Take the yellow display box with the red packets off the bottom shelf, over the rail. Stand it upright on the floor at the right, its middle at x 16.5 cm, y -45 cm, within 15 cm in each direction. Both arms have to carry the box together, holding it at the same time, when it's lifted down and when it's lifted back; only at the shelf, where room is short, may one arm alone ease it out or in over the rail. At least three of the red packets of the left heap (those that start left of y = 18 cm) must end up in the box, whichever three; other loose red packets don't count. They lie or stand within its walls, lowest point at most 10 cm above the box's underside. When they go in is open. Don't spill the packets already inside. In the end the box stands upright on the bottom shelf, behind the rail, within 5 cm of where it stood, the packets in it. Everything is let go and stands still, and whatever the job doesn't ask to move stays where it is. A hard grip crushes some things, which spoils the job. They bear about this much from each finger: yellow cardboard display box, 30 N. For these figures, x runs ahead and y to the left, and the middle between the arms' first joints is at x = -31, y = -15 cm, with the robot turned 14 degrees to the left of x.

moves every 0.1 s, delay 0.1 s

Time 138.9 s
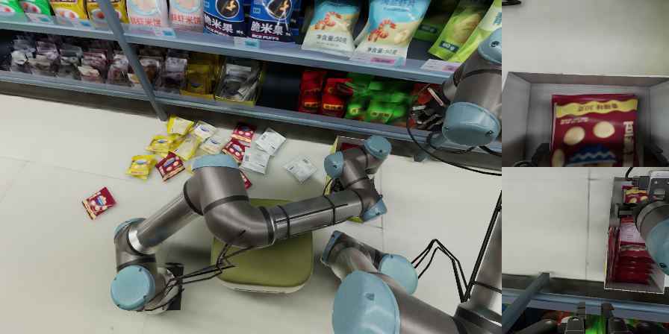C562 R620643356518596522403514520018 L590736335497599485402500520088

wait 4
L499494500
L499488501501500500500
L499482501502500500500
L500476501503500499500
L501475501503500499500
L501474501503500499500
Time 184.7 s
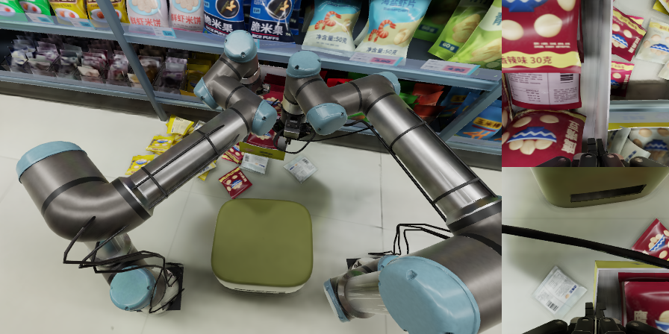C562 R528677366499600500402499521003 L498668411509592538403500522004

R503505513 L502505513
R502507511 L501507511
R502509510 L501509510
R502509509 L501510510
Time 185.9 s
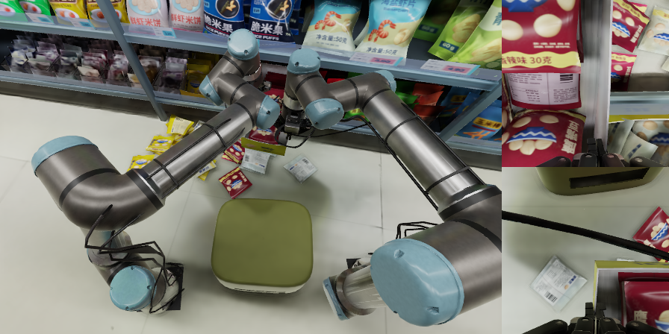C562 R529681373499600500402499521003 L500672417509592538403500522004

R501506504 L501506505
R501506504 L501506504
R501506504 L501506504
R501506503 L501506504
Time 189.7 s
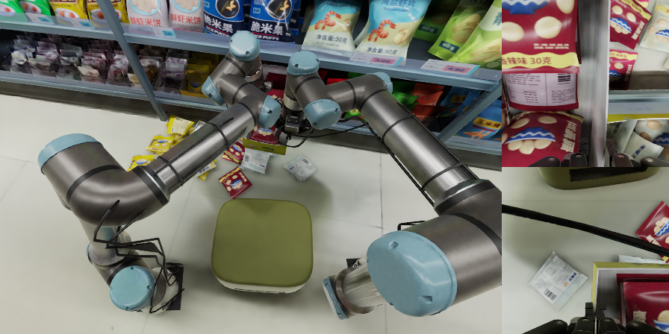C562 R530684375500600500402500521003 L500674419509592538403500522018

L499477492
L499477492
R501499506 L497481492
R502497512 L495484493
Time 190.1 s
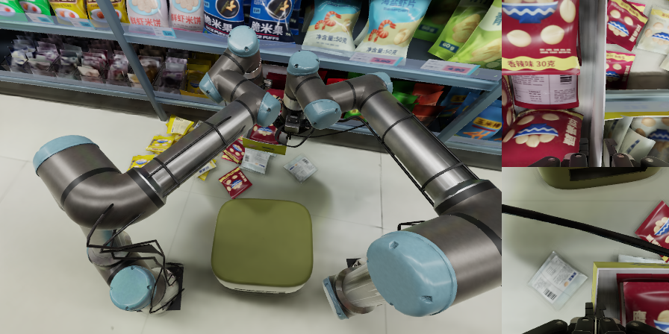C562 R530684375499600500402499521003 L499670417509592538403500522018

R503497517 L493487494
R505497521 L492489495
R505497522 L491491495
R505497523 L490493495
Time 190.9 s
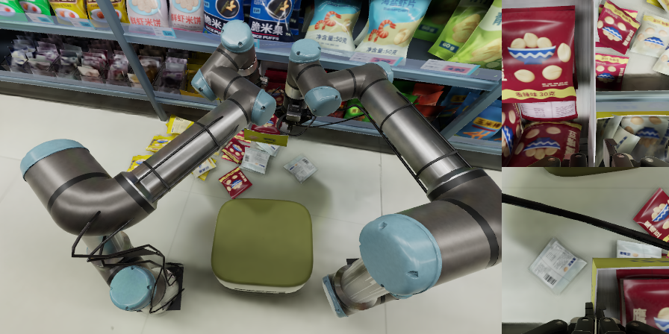C562 R531682384499600500402499521003 L496664414509592538403500522018

R505498521 L491494496
R505498519 L492494496
R505498518 L492495496
R504499516 L493495497
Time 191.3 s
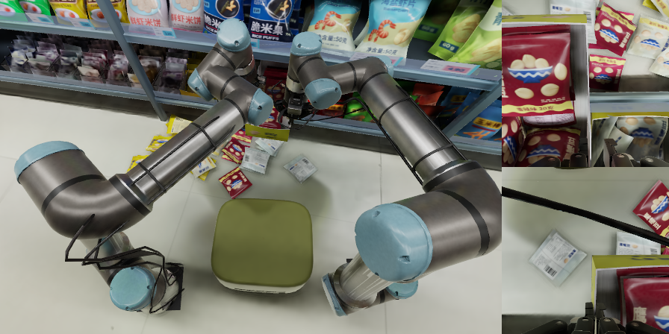C562 R532681389499600500402499521003 L494663413509592538403500522018

R504499515 L493496497
R503500513 L494496498
R503500512 L495497498
R503501510 L495497498
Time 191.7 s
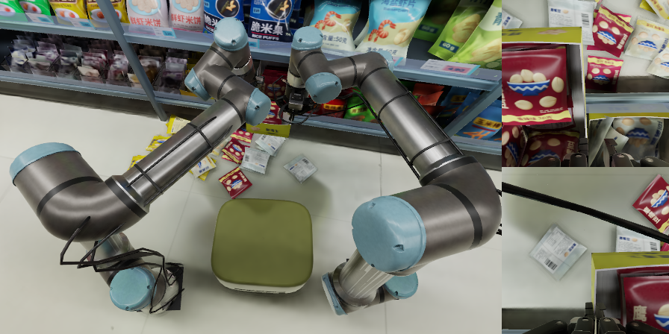C562 R533680393499600501402499521003 L493661412509592538403500522018

R503501509 L496497498
R502501508 L496497498
R502501508 L496498499
R502501507 L497498499
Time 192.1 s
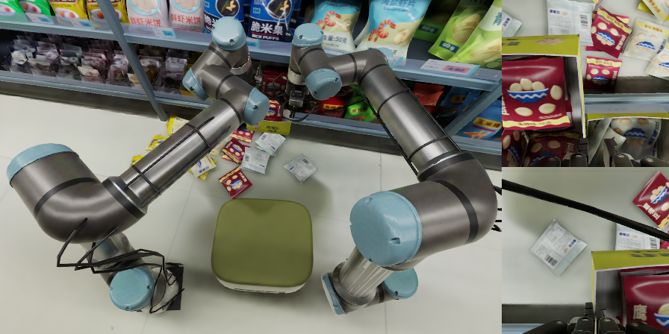C562 R534679396499600501402499521003 L492661412509592538403500522018

R502501506 L497498499
R502501506 L497498499
R502501504 L498499500
R501502503499500499514
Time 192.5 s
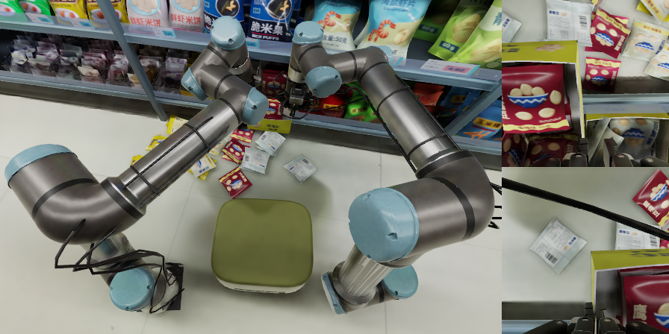C562 R534679397499600500402499521003 L491660412509592538403500522018

R501502501499500499508
R501502501499500499508
R500502500499500500508
R500502499
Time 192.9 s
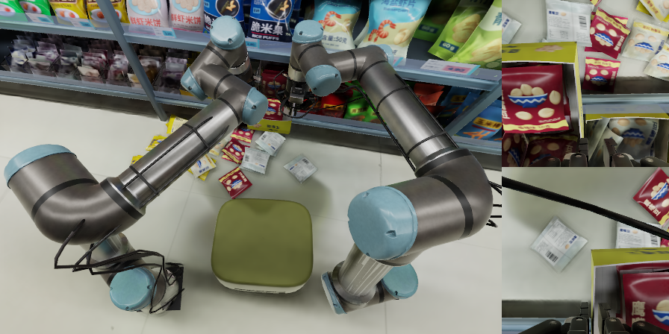C562 R534679398500600500402500521013 L491660412509592538403500522018

R500502499
R500502499
hold
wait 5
R500500500500500500508
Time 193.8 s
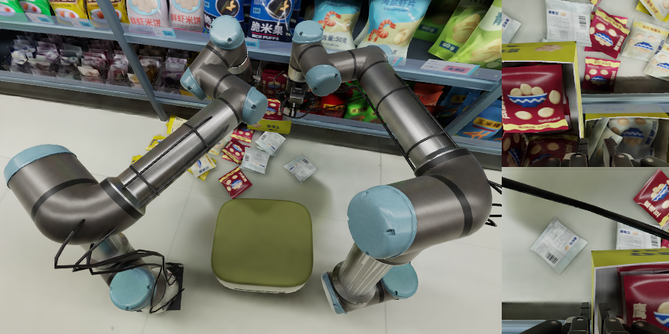C562 R534680398500600499402500521011 L491660412509592538403500522018

R500499501500500500508
R500499501508500498508
R500498501515500496508
R500498500522500495500
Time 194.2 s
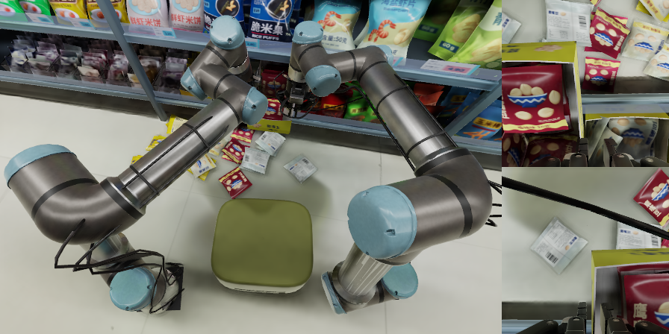C562 R534680398500600501402500521018 L491660412509592538403500522018

R499497499527500494500
R499497499529500494500
R499497499530500494500
R500496499530500494500
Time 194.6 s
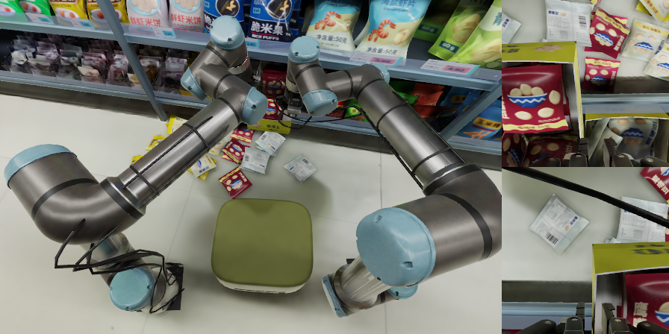C562 R534680398505598521402500521019 L491660412509592538403500522018

R500496498531500494500
R500496498531500494500
R500496498531500494500
R499495498531500494500
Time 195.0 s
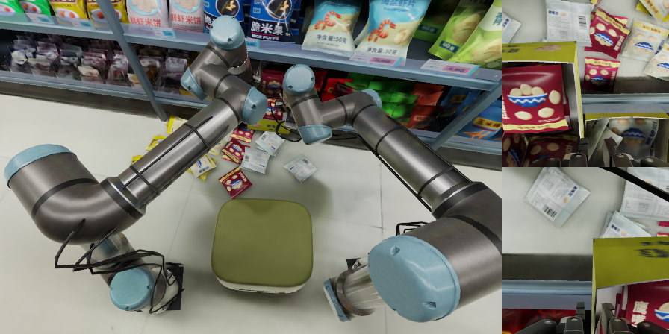C562 R534679398510589545402500521019 L491660412509592538403500522018

R499495497531500494500
R500497497523500496500
R500498497516500497500
R500499498509500499491
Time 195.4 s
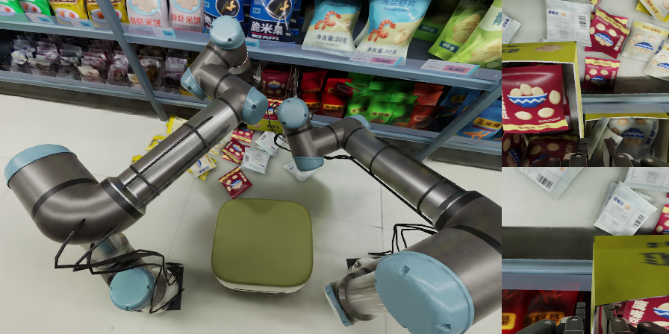C562 R534679398514575565402500521019 L491660412509592538403500522018

R500499498505500499491
R499500499502500500491
hold
hold
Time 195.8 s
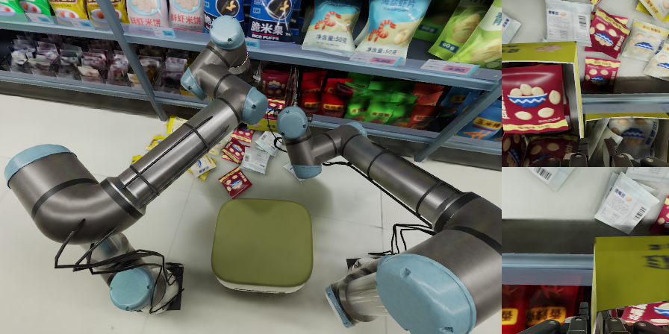C562 R534678398515571569402500521012 L491660412509592538403500522018

hold
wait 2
R500500500500500500492
R501500500500500500492
R501500500500500500492
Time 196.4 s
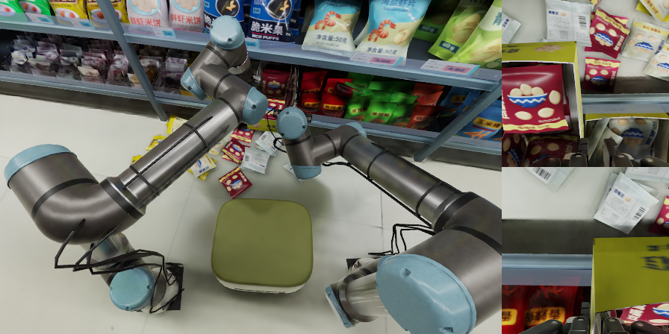C562 R534679398515571569402500521010 L491660412509592538403500522018

hold
hold
hold
hold
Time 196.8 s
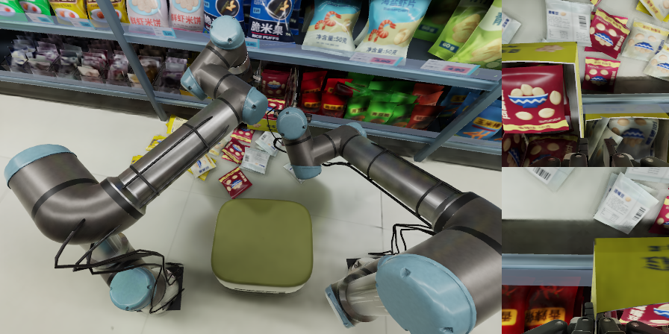C562 R534679397515571569402500521003 L491660412509592538403500522018

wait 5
R500501506
R501503511
R502505517
R502506521
R503507523
R503507524
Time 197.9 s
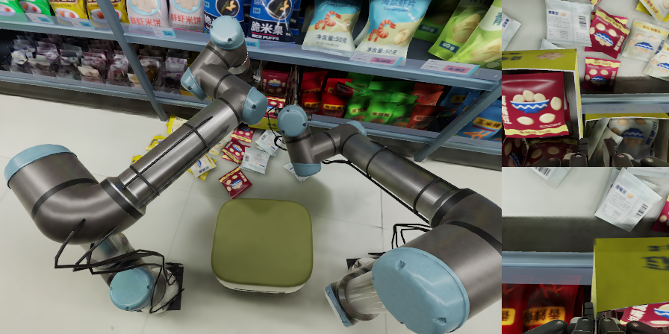C562 R535680401515571569402500521003 L491660412509592538403500522018

R503506524
R503505524
R503503525
R503502525
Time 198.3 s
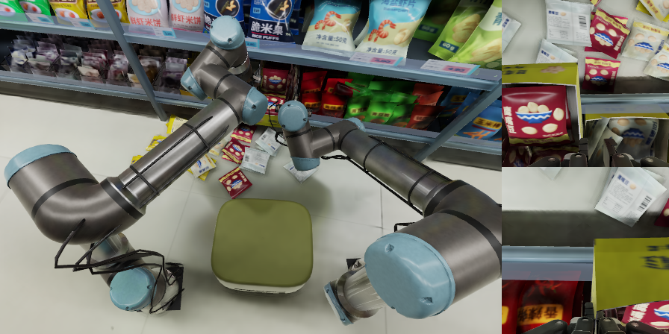C562 R536681406515571569402500521003 L491660412509592538403500522018

R503501526
R503501526
R503501524
R504501524
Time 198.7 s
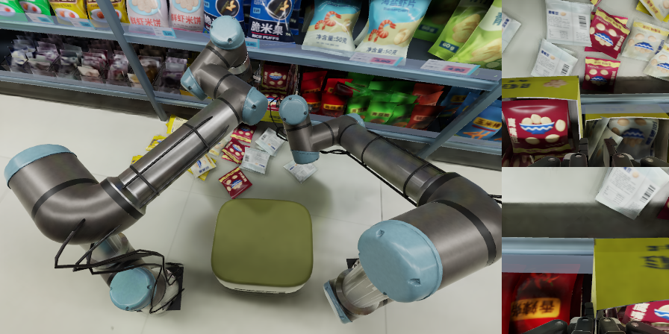C562 R537682412515571569402500521003 L491660412509592538403500522018

R504501524
R504501525
R504501526
R503501526
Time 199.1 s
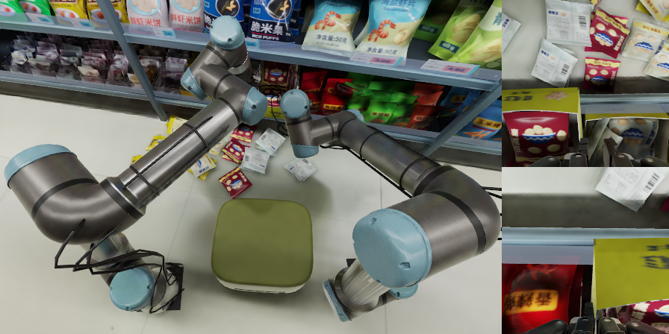C562 R538682417515571569402500521003 L491660412509592538403500522018

R503501525
R503501524
R503501524
R503501525
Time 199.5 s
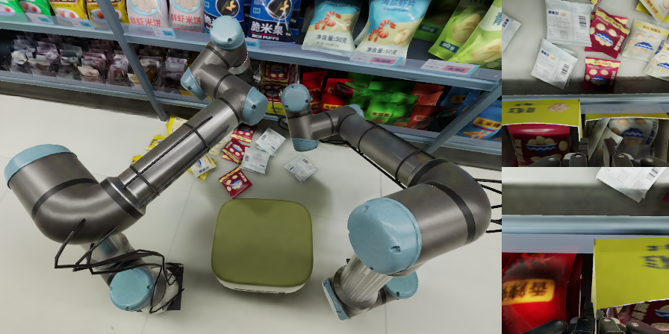C562 R539683423515571569402500521003 L491660412509592538403500522018

R503502526
R503502526
R503503526
R503503526
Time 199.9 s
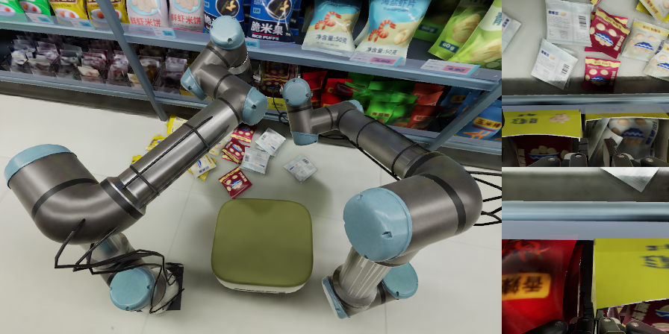C562 R540683429515571569402500521003 L491660412509592538403500522018

R503502521
R501507513
R500512505
R498517500
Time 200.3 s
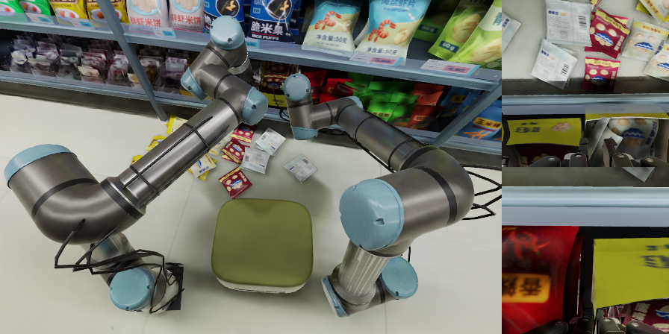C562 R541684433515571569402500521003 L491660412509592538403500522018

R497520496
R497523494
R497523493
R497520495
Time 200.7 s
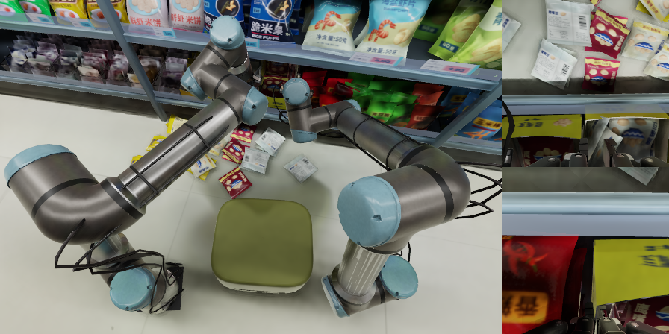C562 R541688433515571569402500521003 L491660412509592538403500522018

R497517496
R498512498500500500514
R498508499500500500512
R498505500500500500512
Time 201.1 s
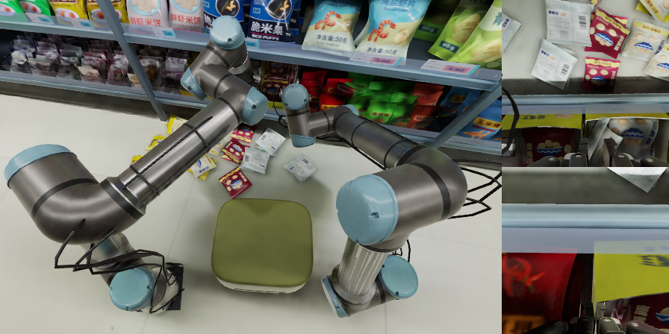C562 R541692432515571569402500521003 L491660412509592538403500522018

R498503500500500500512
R498502500
R499502500
hold
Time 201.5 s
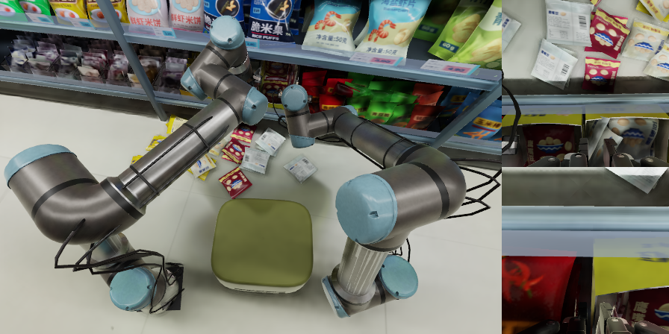C562 R540693432515571569402500521015 L491660412509592538403500522018

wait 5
R499495496501500500500
R498491492502500499500
R497486488503500499500
R497482485504500499500
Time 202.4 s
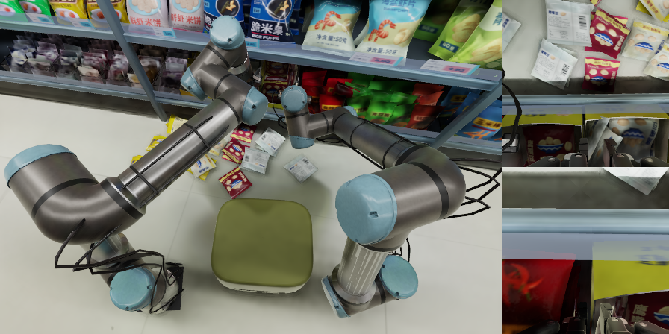C562 R540693431515571569402500521015 L491660412509592538403500522018

R497481484504499499500
R497481484504499499500
R497481483504499499500
R497480483504499499500
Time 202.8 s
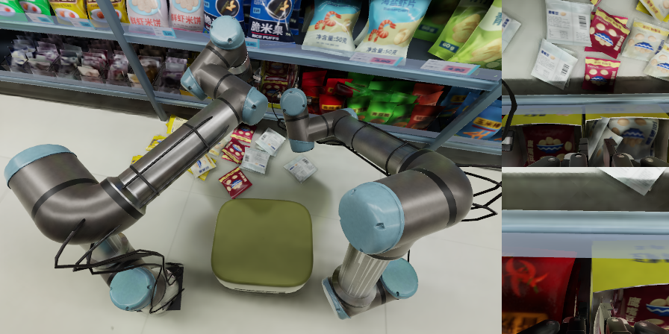C562 R539689427515569571402500521015 L491660412509592538403500522018

R497480483505499499500
R496480483505499499500
R496480483505500499500
R497481483504500499500
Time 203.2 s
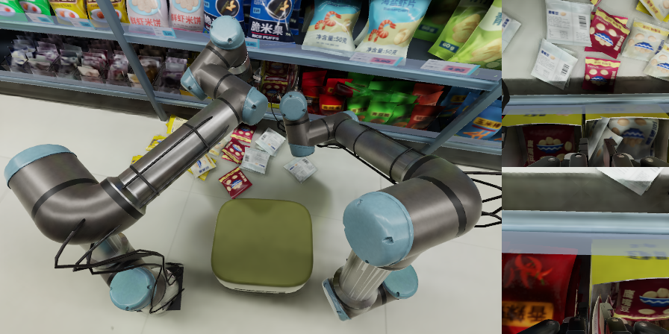C562 R538685423515566574402500520015 L491660412509592538403500522018

R498485487503500500500
R499489492
R499493495
R500495498
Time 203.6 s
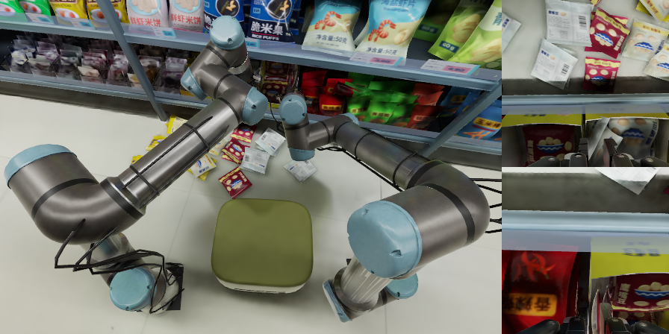C562 R538681420515564575402500520015 L491660412509592538403500522018

R500497499
R500497499
R500498499
hold
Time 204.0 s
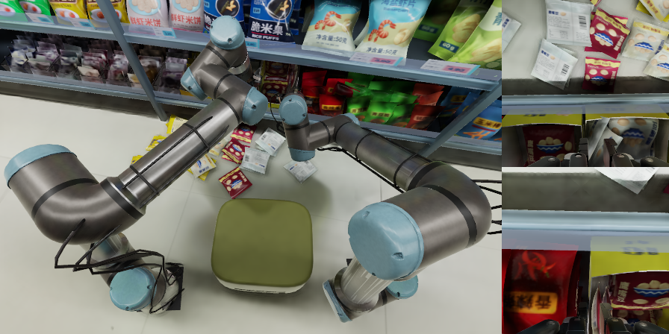C562 R538680420515564576402500520015 L491660412509592538403500522018

hold
hold
hold
hold
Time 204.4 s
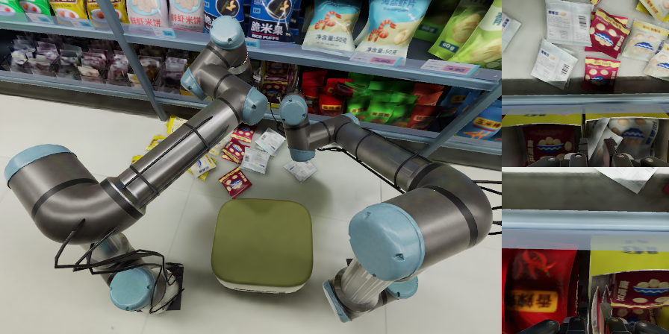C562 R538680420515563576402500520015 L491660412509592538403500522018

hold
hold
hold
hold
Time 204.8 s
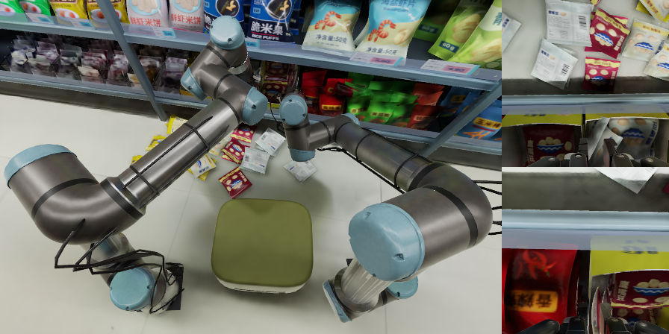C562 R538680420515563576402500520015 L491660412509592538403500522018

hold
hold
hold
hold
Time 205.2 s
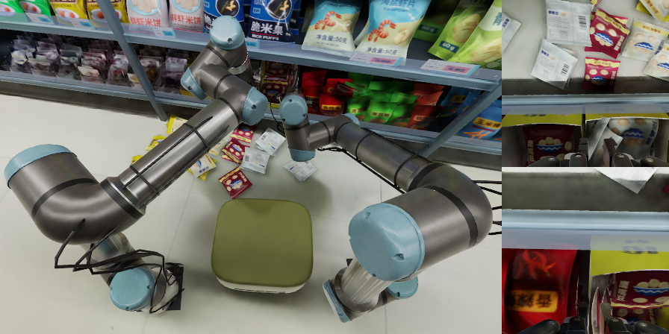C562 R538680420515563576402500520015 L491660412509592538403500522018

done
